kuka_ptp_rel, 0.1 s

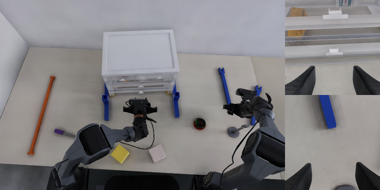R joints -34 104 -61 8 38 -23, 333 -451 73, 23 -5 -97, -18 -98 0, 55. L joints -61 123 -59 -79 -49 35, 373 22 67, 87 3 -50, 4 -100 1, 47. Camera 10 -6 937, 41 2 -91, 5 -100 0

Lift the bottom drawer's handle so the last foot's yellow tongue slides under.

R: PTP_REL {A1 1.34, A2 -0.49, A3 0.75, A4 -0.01, A5 -0.64, A6 0.73}
R: GRIP(55.3)
L: GRIP(48.0)
